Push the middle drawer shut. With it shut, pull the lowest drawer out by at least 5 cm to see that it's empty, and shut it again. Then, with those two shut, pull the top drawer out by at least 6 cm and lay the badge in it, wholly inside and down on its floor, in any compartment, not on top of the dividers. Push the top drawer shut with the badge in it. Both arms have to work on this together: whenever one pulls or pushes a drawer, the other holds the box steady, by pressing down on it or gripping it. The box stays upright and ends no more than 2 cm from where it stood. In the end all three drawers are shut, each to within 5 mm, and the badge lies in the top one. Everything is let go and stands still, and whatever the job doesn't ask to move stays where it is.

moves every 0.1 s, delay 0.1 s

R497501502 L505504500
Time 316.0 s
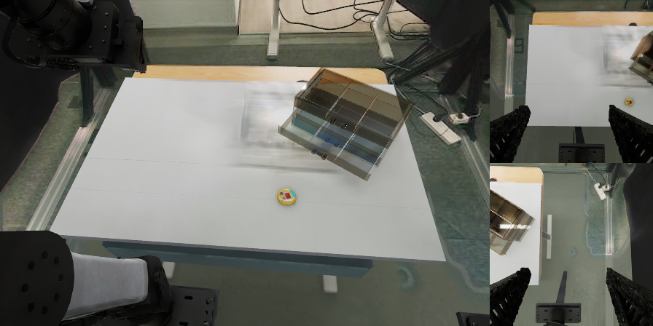C556 R630567322504589546600501490094 L450565339503587549600501492094

R493503504 L509507499501501500500
R485508510499498500500 L520516499502502499500
R479513514498498500500 L530519498505503499500
R473519521497497499483 L543524497508505498495
R470524526496497499483 L550528499511506497495
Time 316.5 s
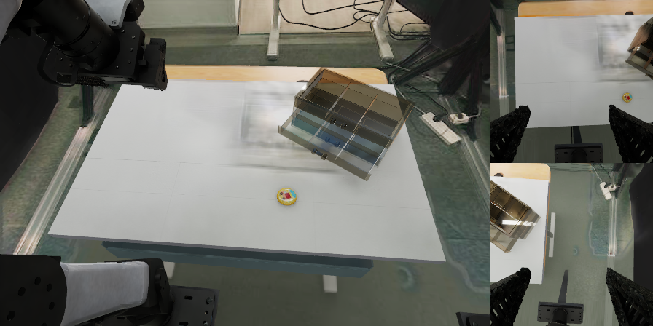C556 R624569324500590544600502496091 L458574338507589545599500486093

R464529532494495498466 L555533502514507496491
R461531535493494498475 L557535505516507495494
R458533537493493498462 L559534509518507493490
R457533537493492498474 L561531512519508492493
R456531537493491498468 L562529514520508491491
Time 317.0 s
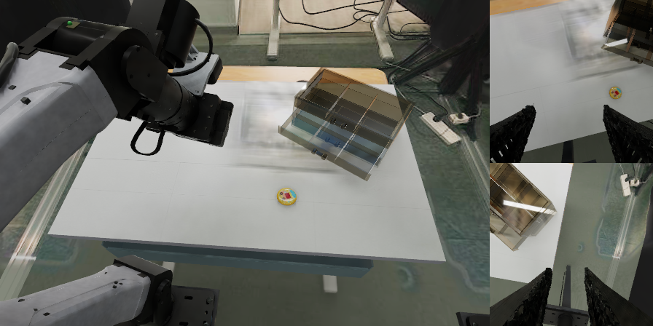C556 R606583335496595532599501510036 L482595333518586548594499466079

R455527538494491498481 L564528514520509490495
R457522537496491498487 L565526515520509489495
R459521534496492499500 L567527516519509488500
R464519530497493499500 L564525516517507488500
R466519527497494499500 L561520515516506488500
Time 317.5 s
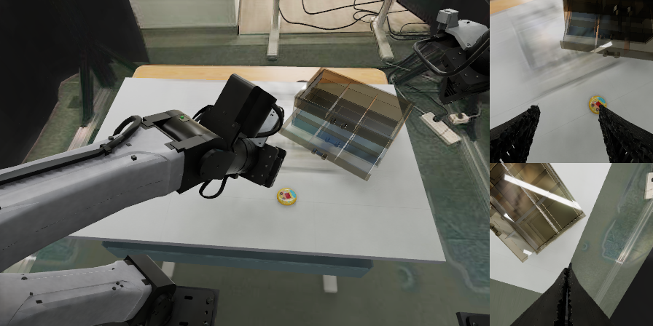C556 R588597348493598519597501526003 L506616331532578553585500448071

R470517521497495499500 L556512516515504488500
R473515518497496499500 L551508515514503489500
R478512513498498500500 L542504514512501490500
R482511510497499500500 L535502511510500491500
R487508506 L526498510508499492500
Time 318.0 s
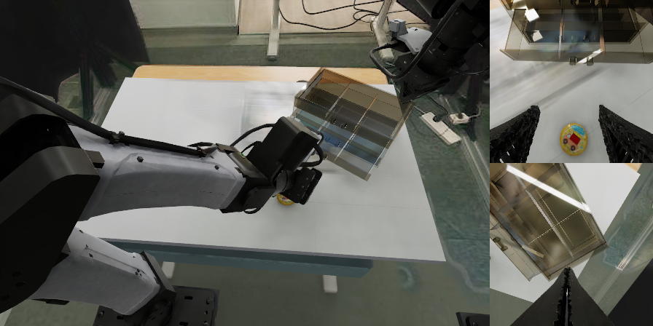C556 R577604357493599516594502533003 L524628332542571557580501440071

R489507505 L520496509506498493500
R493505500 L513493508505498494500
R495503498 L509492507504498495500
R496501498 L507491506504498496500
R496501498 L506493504503498497500
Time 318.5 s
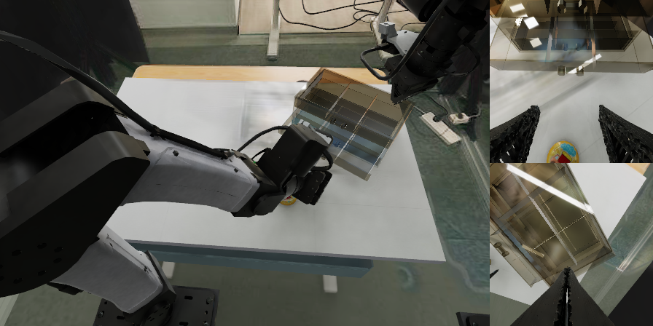C556 R575606359493599515594502533003 L529630333545567559579500439071

R497501498 L505494504503498497500
R497501498 L505494504502498497500
R497501498 L504495503502498498500
R498502498 L503496502
R499502497 L502497502
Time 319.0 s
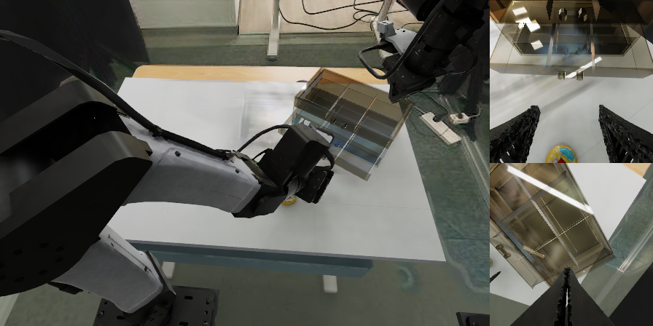C556 R574606359493598516594502533003 L530629334545565561580500440071

R501501497 L502497502
R501500498 L501497502
L501498501
L501498501
L501498501
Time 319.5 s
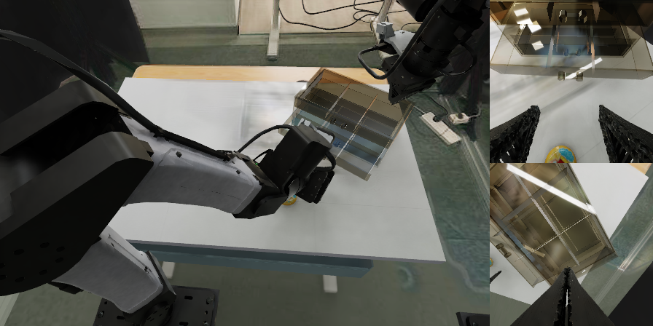C556 R574606359493599514595502533003 L530629334545565562581500441071

L501498501
L501498501
hold
hold
hold
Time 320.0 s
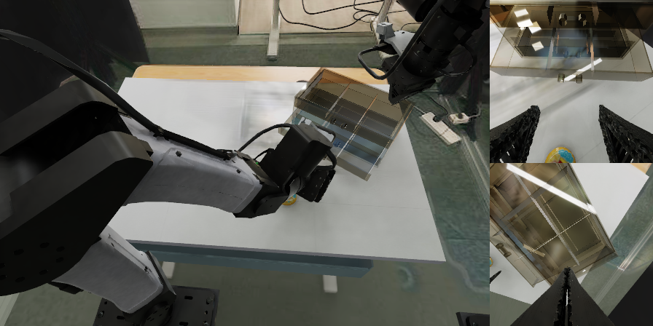C556 R574606359493599514595502533003 L530628334545564562581500441071

hold
R500504500
R500509500
R500515500
R501521499
R500520502
R498515505503499501500
R498511506504499501500
R498511505503499501500
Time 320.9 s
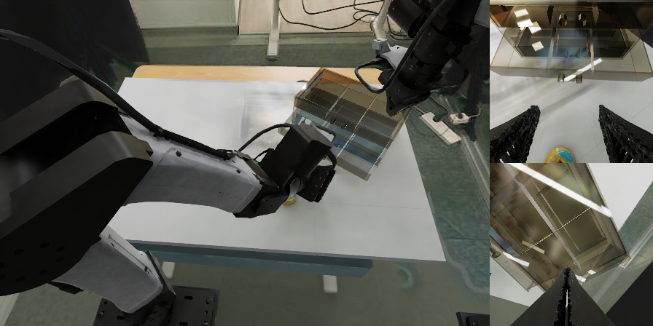C556 R575613357495599510595502532003 L530628334545564562581500441071

R500514500501499500500
R501516497498499499500
R503521492495499498500 L502502502
R505528487492499497500 L504505504
R505531485490499496500 L507510510
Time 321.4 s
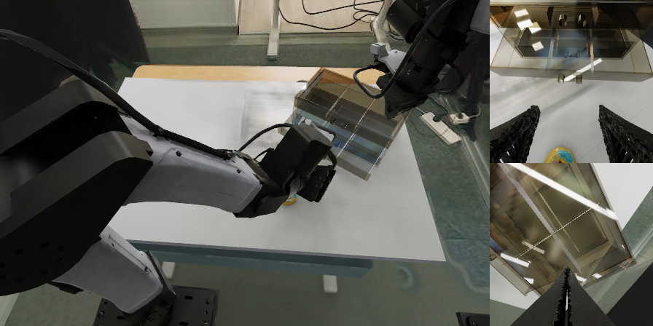C556 R575615357495599510595502532003 L530628335545564562581500441071

R506534483489499496500 L510515514500502500500
R506534484490499496500 L513511518
R505534484490499496500 L515506520501502498500
R505534484490499496500 L516499519501502497500
R505533484490499496500 L516497517501503497500
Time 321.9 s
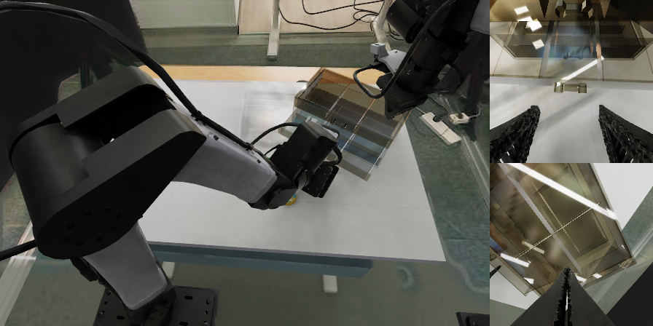C556 R575615357495599510595502532003 L534633340544566561581501441071

R505534484490499496500 L514498517500502498500
R505534484490499496500 L514499518
R505534484490499496500 L516500520
R505533484490499496500 L516500521
R505533485490499496500 L515503521
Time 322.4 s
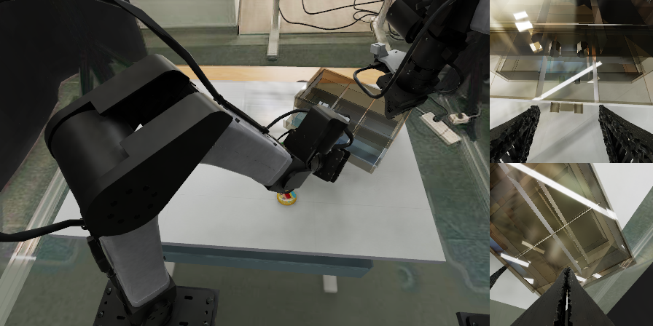C556 R575615357495599510595502532003 L541630348546563563581499441071

R505533484490499496500 L513505520498502502500
R505534484489499496500 L509508515497502503500
R505534484490499496500 L505509511497502503500
R505534484489499496500 L502509507497502503500
R505534484489499496500 L500510505497501503500
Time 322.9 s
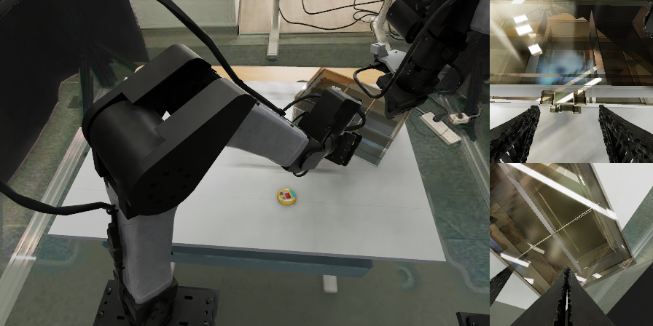C556 R575615357495599510595502532003 L548628355547562563580499440071

R505534484489499496500 L499509504497501503500
R505534484489499496500 L499508504
R505534484490499496500 L498506504
R505534484489499496500 L498505504
R505534484489499496500 L498505504
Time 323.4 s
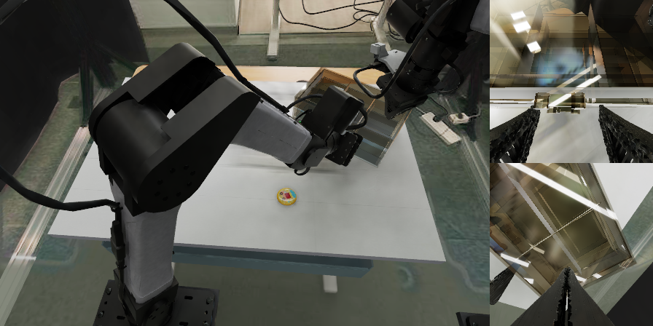C556 R575615357495599510595502532003 L548629355547564561580500440071

R505534484489499496500 L498505504
R505534484490499496500 L498504503
R505534484490499496500 L499502502
R505534484489499496500
R505533484490499496500
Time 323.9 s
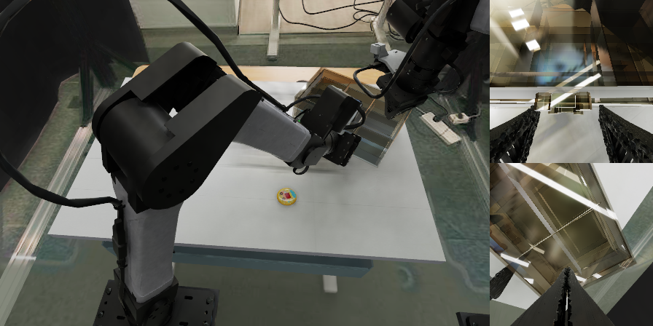C556 R575615357495599510595502532003 L548631355547565560579499439071

R505534484489499496500
R505534484489499496500 L496500496
R505534484489499496500 L492501490
R505534484489499496500 L485506483
R505534484490499496500 L479510476
R505534484489499496500 L484511481
R505534484489499496500 L495504492503500497500
R505534484490499496500 L506496504504500496500
R505534484489499496500 L508499508503500497500
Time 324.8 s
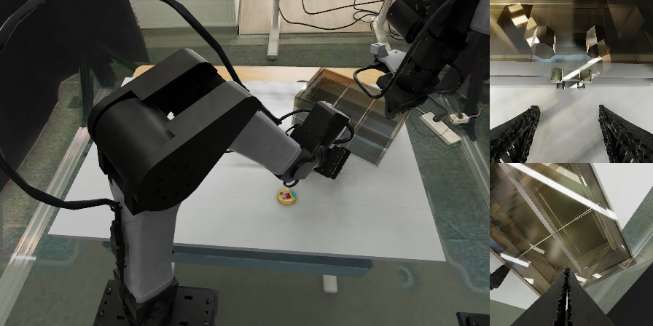C556 R575615357495599510595502532003 L543636351546567559579500439071

R505534484489499496500 L508503508
R505534484489499496500 L508502509
R505534484489499496500 L507499507
R505534484490499496500 L507500506
R505534484489499496500 L504502502
